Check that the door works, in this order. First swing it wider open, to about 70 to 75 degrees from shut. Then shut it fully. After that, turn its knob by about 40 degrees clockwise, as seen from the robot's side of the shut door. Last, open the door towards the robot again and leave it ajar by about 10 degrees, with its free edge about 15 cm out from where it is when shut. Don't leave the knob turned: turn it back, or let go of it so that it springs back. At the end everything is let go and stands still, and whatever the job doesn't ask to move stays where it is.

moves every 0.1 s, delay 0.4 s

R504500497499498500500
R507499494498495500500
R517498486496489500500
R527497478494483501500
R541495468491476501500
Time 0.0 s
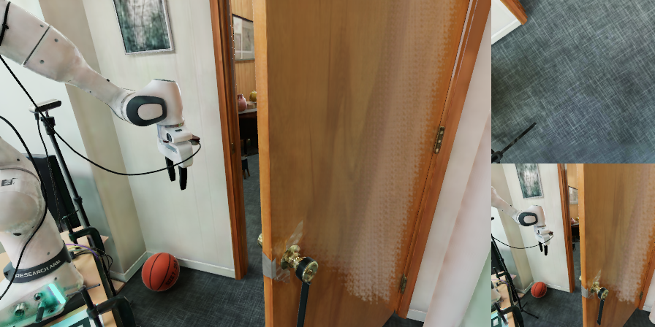C523 R435602453495600500559503419080e355485386

R550494461488471502500
R559493455486466503500
R563493453484463503500
R567493450483460504500
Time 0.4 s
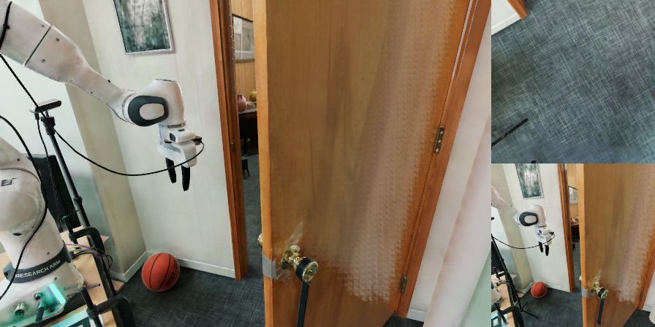C523 R440602449497600495570499428080e358485386

R568493449483459504500
R568493449483459504500
R568493450483459504500
R566492452483460503500
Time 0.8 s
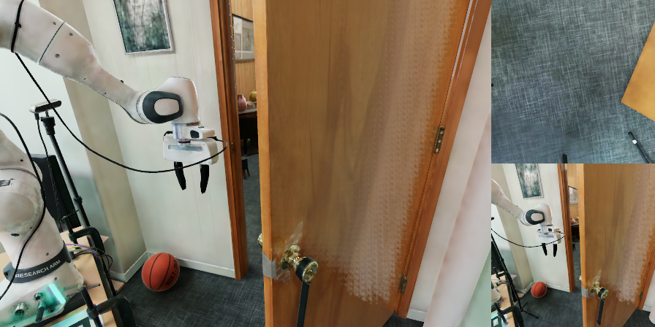C523 R456601435501598481590491458080e364485389

R564492454484461503500
R561493459486464502500
R559494462488466502500
R553495467489470501500
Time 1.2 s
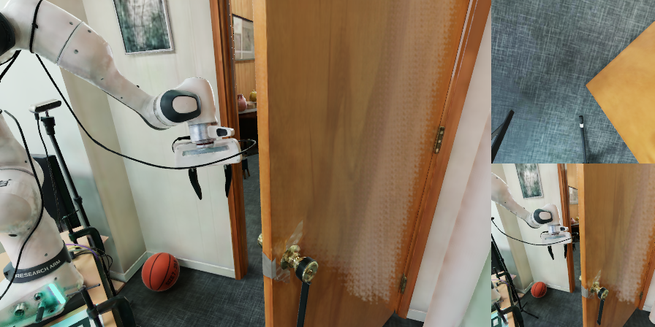C523 R472599422508595469599490495080e371486391

R549496470490472501500
R543496475492476501500
R538497478493479500500
R531497483495484500500
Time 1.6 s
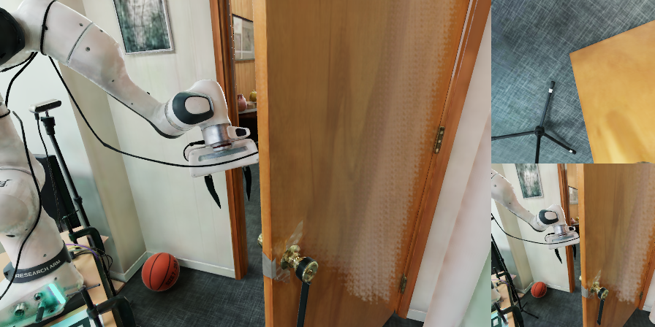C523 R490597408520589460594495534080e377487392

R526497486496487500500
R520497491497491500500
R517497494498493499500
R513497497498495499500
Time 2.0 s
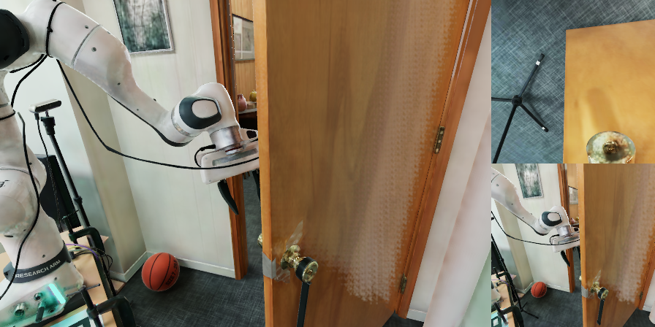C523 R498597401527587458585498552080e380488392

R511498498499497499500
R510498498
R510498498
R510498498
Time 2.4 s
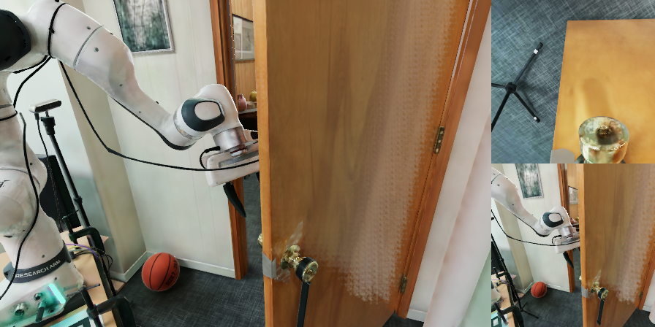C523 R502597399530586458581501559080e382489392

R509498498
R508498498
R506499498
R504500498
R503500499
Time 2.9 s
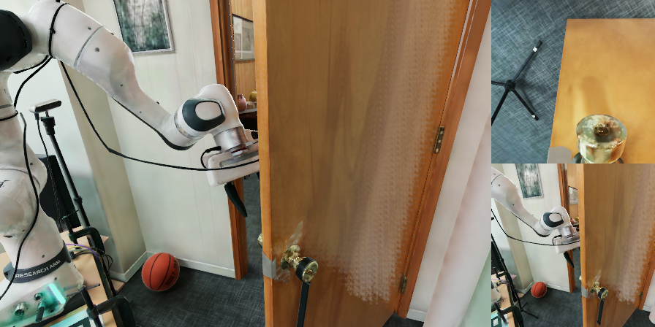C523 R502597399530586458580501559080e382489392

R503500499
R503499499
R503499499
R503499499
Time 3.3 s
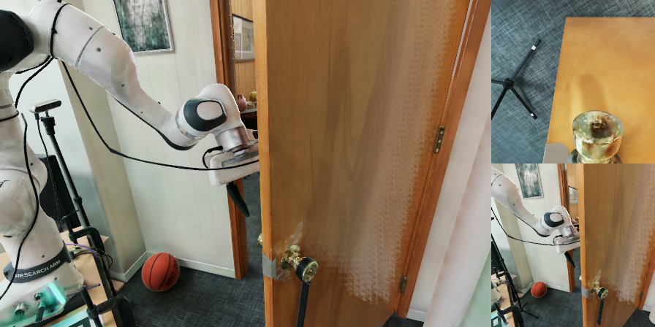C523 R504596398531585458580501560080e383489392

R502499499
R502499499
R502500499
R502500499
R502500499
R502500499
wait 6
R500504498
R500508496
R502519491
R502528487
R503536486
R503540486
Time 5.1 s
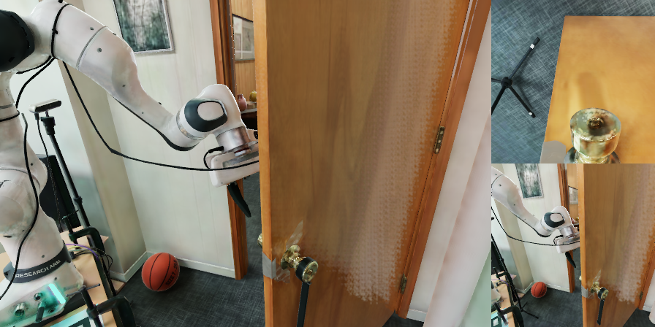C523 R505597398531585458580500561080e384490392

R503540488
R504538490
R504533492501502499494
R504528493501502499494
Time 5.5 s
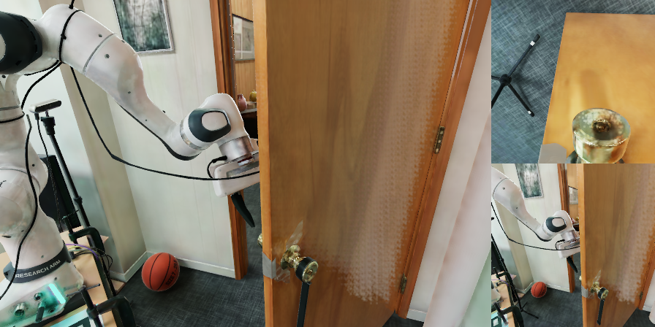C523 R507605394532585458579501562080e389491393

R505522494501502498487
R505517496501502498489
R504511497501503498487
R503508499501503498491
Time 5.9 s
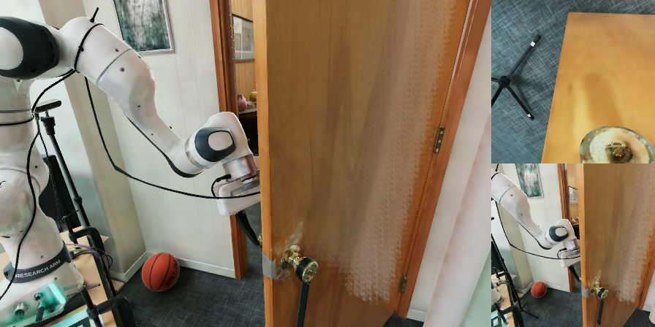C523 R508616390531585458578502562075e395494394

R503504500500503498488
R502502501500503498491
R502499497500502499460
R504497494500501499460
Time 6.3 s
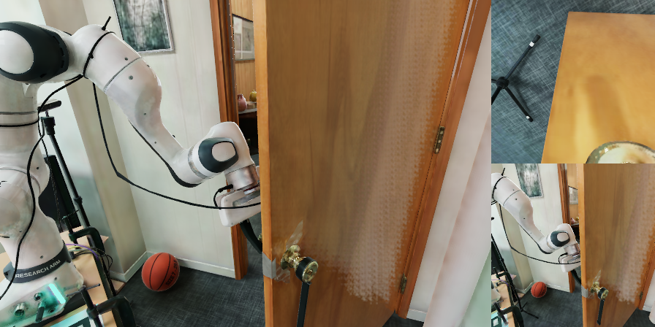C523 R509620389531586459578502562057e398496395

R512497482500499499460
R519497470500497499490
R530497455500495499490
R539497444500493499490
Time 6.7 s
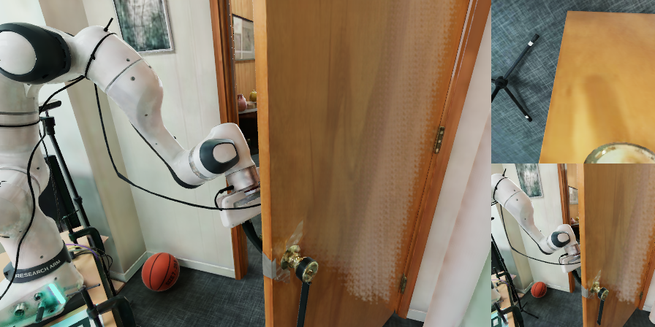C523 R509620389532585459578501562054e399497395

R547497436500491499490
R552497433500491500490
R555497433499491500490
R556497435499491500490
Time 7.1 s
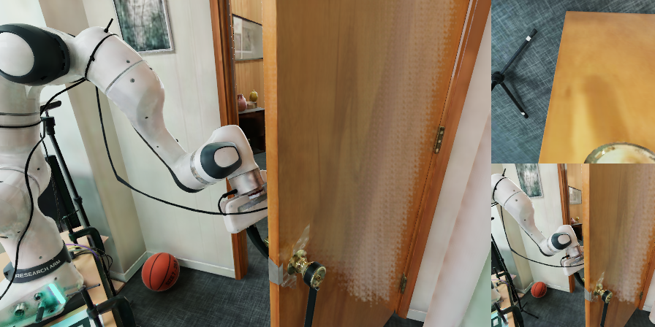C523 R513620383533585460576501565054e401498393

R554497441499491500490
R552497446500492500490
R546497455500493500490
R541497461500494500490
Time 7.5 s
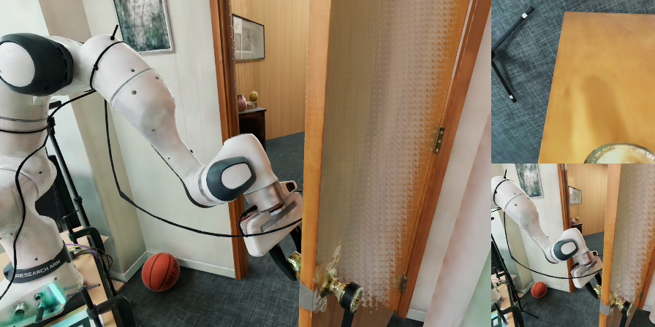C523 R528620363538585465568500574054e409504387

R532498472500496500490
R524498480
R515498489
R508498495
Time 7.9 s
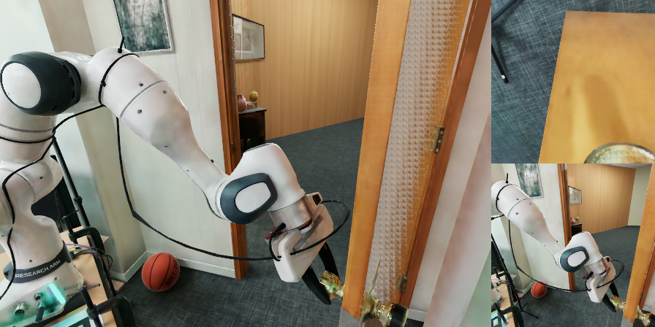C523 R540620350541585467562501579054e416510380

R503498500
R501498502502502501490
R500498503502502501490
R499498503502502501490
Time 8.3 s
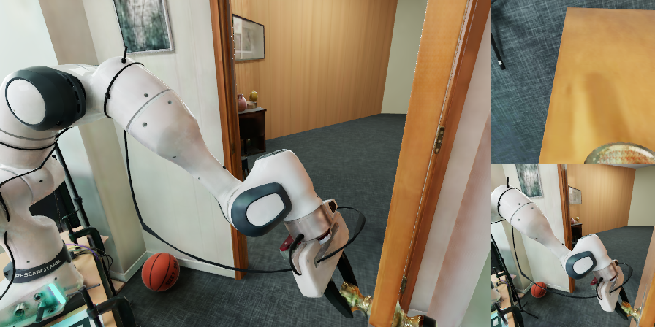C523 R547620343543584468558501581054e419514376

R499498503502502501490
R499498503502502501490
R499498503502502501490
R499498503502502501490
R499498503502502501490
R499498503
R499498503
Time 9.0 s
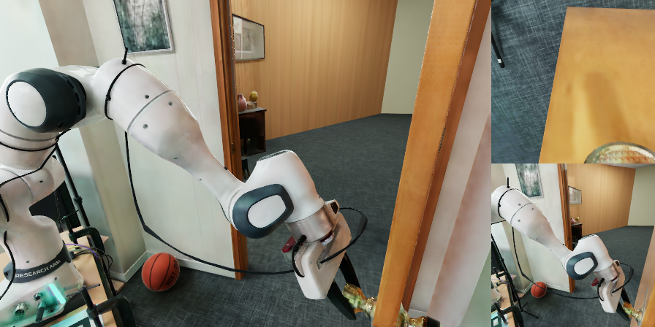C523 R547620343543584468558501582054e420515376

R499498503
R499498503
R496498506
R493498509501503500490
